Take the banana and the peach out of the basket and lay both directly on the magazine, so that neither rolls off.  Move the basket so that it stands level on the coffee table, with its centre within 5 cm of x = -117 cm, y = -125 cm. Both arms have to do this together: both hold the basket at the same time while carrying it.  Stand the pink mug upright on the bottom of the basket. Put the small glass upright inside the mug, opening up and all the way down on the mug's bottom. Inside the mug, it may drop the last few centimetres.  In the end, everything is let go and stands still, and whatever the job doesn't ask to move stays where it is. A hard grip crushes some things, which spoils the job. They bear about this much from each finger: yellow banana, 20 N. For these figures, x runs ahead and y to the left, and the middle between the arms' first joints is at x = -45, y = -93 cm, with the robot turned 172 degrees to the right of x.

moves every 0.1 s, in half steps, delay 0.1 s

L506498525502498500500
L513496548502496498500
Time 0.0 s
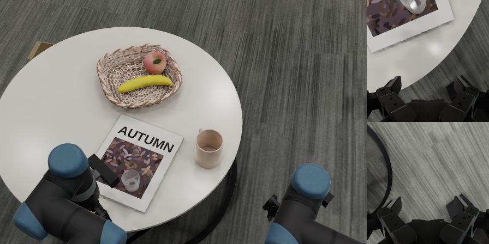C556 R563783358500600503570502429085 L439780371502600504570501429085

L524494595503492497500
L533492634505488495500
L542490667507484494500
L548490690509482494500
L550490702509482494500
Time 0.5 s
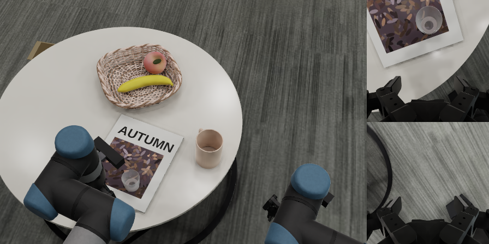C556 R563783358500600503570502429085 L444779388504600507574502433085

L552490710509480494500
L551490712508480492500
L551490714508480492500
L551490714508480492500
L551490714508480492500
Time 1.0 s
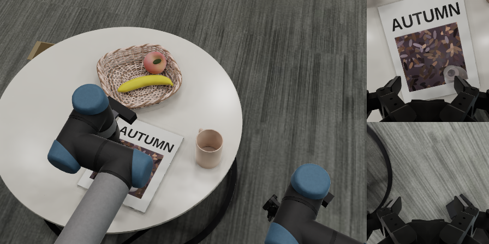C556 R563783358500600503570502429085 L452776420506599512580502441085

L553490714509480494500
L553492712509480494500
L553492712509480494500
L551492712508480492500
L551492712508480492500
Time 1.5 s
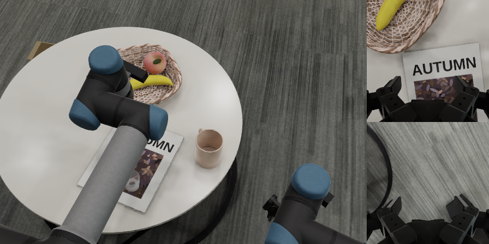C556 R563783358500600503570502429085 L460774452509598518586502449085

L551492712508480492500
L549494704509482494500
L547494696509482494500
L539498663507486494500
L530500633505488495500
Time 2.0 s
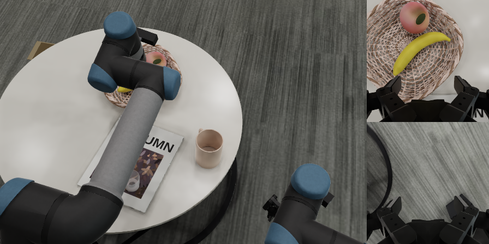C556 R563783358500600503570502429085 L468771482510597524591501457085

L518504588503492497500
L510506553
L504508528
L501508512
L499508506
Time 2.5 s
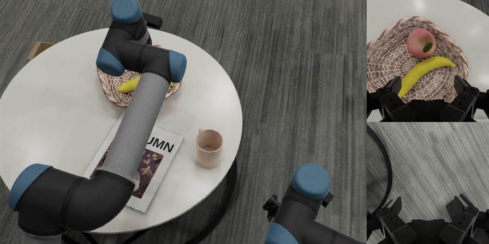C556 R563783358500600503570502429085 L471771493511596526592500460085

L498508502
L498506500
L498504498
hold
hold
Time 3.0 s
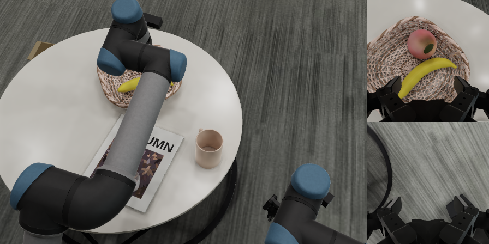C556 R563783358500600503570502429085 L470772494511596526592500461085

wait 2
L500496498
L500494500
L500492500
L500492500
L504506516502508498500
L506520534505516497500
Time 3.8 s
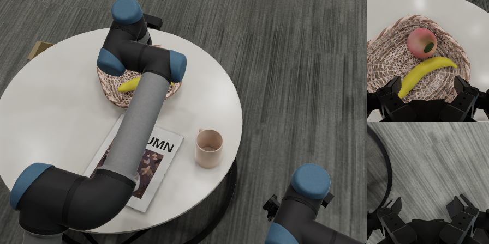C556 R563783358500600503570502429085 L470773493511596525592500461085

L511550565509530494500
L516578595512544491500
L521600608514548491500
L522614614514548491500
L523618593511536493500
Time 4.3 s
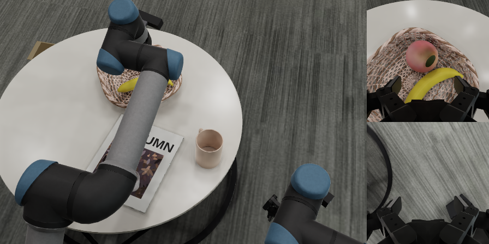C556 R563783358500600503570502429085 L472780505519594528583500444085

L525616572507524496500
L522602550504514499500
L521588536500506500500
L514564524
L509544514
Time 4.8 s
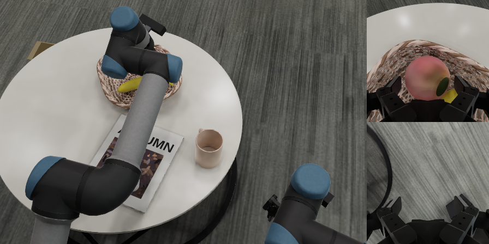C556 R563783358500600503570502429085 L475794514524593529577500436085

L508530508
L507522505
L507518503
L506516501
L504514501
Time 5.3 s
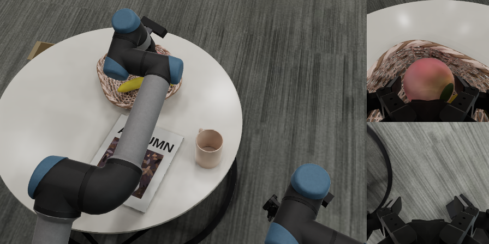C556 R563783358500600503570502429085 L475796515524593529577500436085

L504510501
L502506500
hold
hold
hold
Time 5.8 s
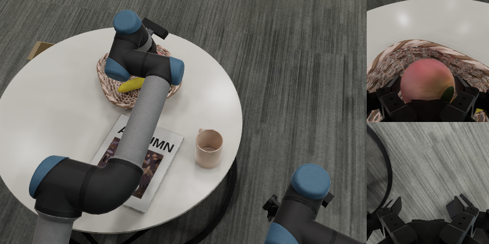C556 R563783358500600503570502429085 L476798515524593528577500436085

hold
L498496500500500500460
L498494500500500500460
L498492500500500500460
L500490500500500500460
L500470500500500500460
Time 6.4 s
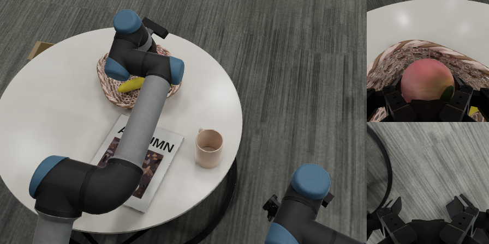C556 R563783358500600503570502429085 L476797515524593528577500436072

L500448500500500500460
L498422472500500500460
L495402444500500500460
L494412395
L493424354
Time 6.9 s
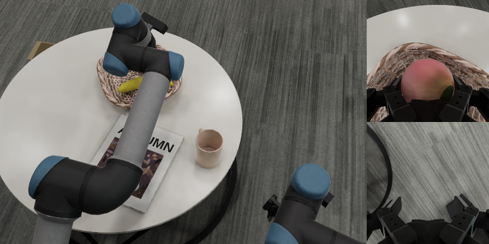C556 R563783358500600503570502429085 L476788511524593528577500436072

L490444322
L489460299
L488472287
L487478281
L486482279
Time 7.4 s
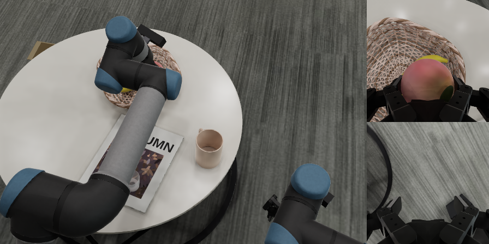C556 R563783358500600503570502429085 L475781484524593528577499436072

L486484279
L487486281
L487486281
L487488290
L487488298
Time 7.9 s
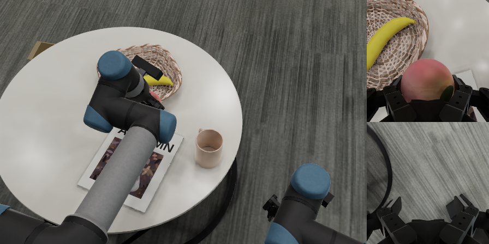C556 R563783358500600503570502429085 L473780451524593528577500436072

L488490332
L490492365
L494494409
L495494444
L497496470
